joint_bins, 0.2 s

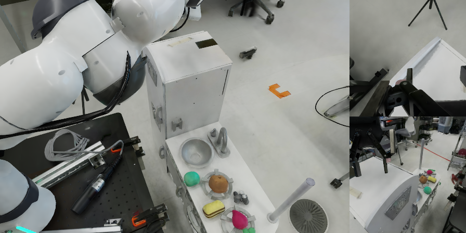R joints -5 60 60 -69 -17 102 86, 542 459 489, -42 35 -84, 66 75 -2, 67. Camera 312 -354 1029, 21 58 -78, 94 -34 0

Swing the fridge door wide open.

127 133 126 125 125 135 127 72
